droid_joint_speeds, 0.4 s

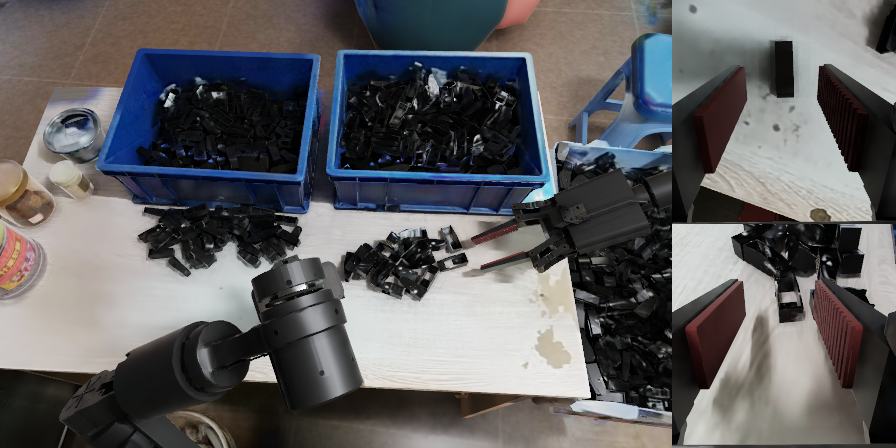R joints -45 81 101 -43 75 91 -95, 541 18 45, -19 85 -50, 98 21 -1, 41. L joints 40 78 -63 -107 -36 127 -91, 444 300 54, 23 9 -97, 39 -92 1, 44. Camera 244 209 754, 43 6 -90, 5 -100 -5

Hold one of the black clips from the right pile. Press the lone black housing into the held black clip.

[0.04, 0.05, -0.02, 0.17, -0.03, -0.09, -0.12, 0.56, 0.08, 0.01, 0.05, 0.03, 0.07, -0.08, -0.03, 0.65]
